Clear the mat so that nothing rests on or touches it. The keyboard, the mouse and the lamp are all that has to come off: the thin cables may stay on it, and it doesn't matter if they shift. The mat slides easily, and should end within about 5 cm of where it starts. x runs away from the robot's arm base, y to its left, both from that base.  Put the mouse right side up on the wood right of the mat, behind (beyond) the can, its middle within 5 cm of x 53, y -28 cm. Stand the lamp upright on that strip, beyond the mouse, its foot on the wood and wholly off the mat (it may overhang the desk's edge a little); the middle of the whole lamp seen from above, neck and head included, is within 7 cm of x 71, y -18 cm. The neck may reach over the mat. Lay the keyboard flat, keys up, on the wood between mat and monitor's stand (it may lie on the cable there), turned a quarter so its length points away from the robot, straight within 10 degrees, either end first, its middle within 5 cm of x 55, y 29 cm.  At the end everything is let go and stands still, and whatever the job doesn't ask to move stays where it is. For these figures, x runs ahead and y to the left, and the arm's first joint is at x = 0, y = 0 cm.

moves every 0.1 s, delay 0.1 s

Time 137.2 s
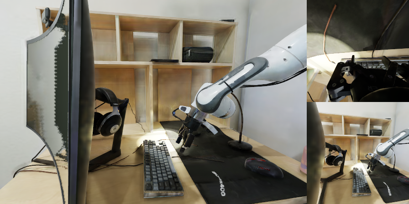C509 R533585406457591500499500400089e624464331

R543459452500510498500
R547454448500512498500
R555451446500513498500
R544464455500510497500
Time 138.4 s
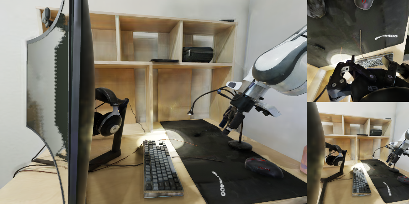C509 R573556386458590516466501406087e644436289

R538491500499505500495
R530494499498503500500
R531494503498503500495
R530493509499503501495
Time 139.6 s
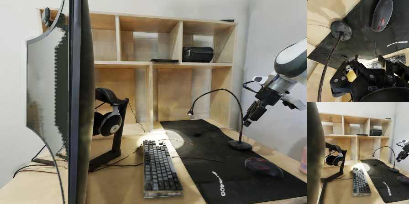C509 R604550398461588525449502414069e652438281

R532492518500503504500
R524494514500502504500
R525494515500502504495
R526493516500502504495
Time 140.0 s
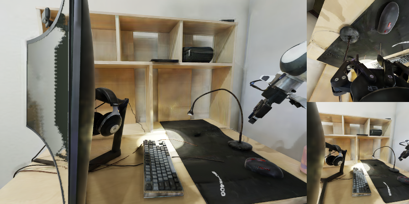C509 R615549403461587529443502418064e655440281

R527493517500502504500
R521493515500501503500
R516494513500500503500
R511495512500499503500
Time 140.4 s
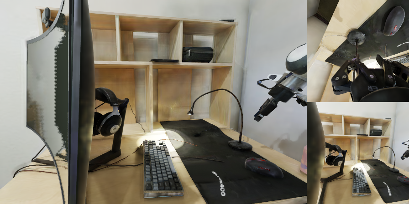C509 R625547408461586532439501421059e657443281

R508495511500499503500
R506495510
R504496508
R502496506500498502500
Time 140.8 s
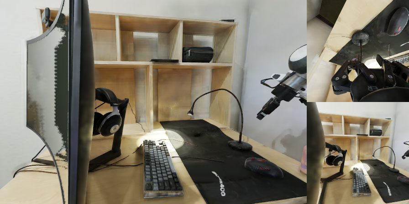C509 R630546411461586533437501422059e659445281

R501496506
R500496505
R500496505500498502500
R500497505
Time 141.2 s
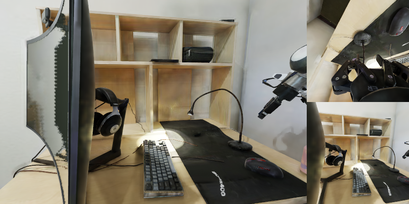C509 R633546412461585534436501423059e660446281

R497497504500498502500
R495497503499497502500
R493497502499497501500
R493497501499496501500
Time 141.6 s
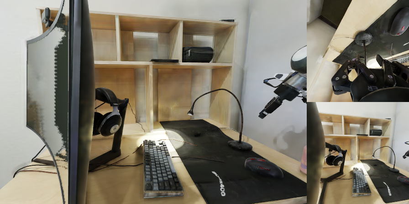C509 R634546413460585535435501424059e660446282

R493497501500497501500
R493498500500497501500
R493498500500497501500
R493498500500497501500
R493498500500497501500
R493498500500497501500
R494498500499497501500
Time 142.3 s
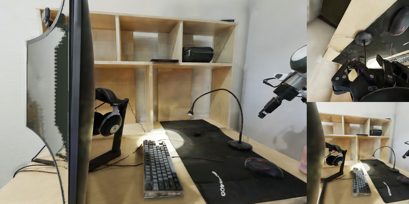C509 R633546413460585535436500424059e660446282

R497498499
hold
R502499499
R502499499
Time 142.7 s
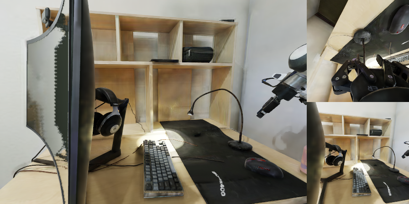C509 R632545414458584534437499422059e660446283

R502499499
R502499499
R502499499
R502499499
R501500498
R501500498
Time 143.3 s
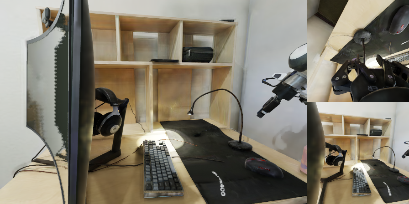C509 R632545414458584533437499422059e660446283

hold
hold
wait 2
R496508502
R492515506
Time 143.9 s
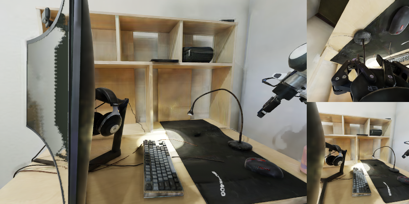C509 R632545414458585533437499422059e659446283

R486527511
R483534518
R486528518
R484531521503502501500
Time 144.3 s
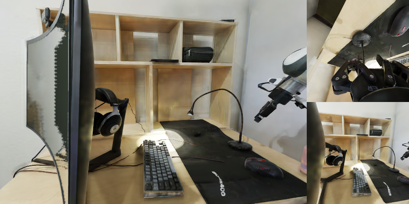C509 R629552415459586530438498421059e658447288

R483532522503502501500
R486527519503502502500
R485528518503502502500
R486526518503502502500
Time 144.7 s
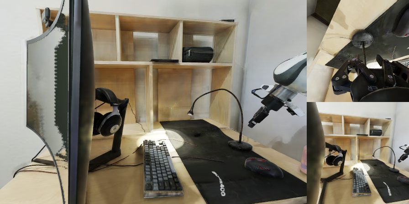C509 R625560418459586530439499421059e657450295

R488525516503503502500
R488523515502503502500
R489521514502503502500
R489518513502503502500
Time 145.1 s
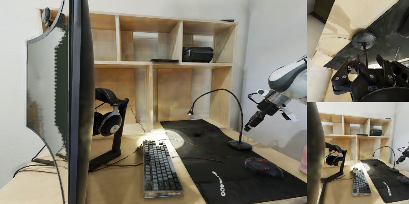C509 R623566421459586531439499421059e657454299

R490516512502503501500
R491515511502502501500
R491514510502502501500
R491514510502503502500
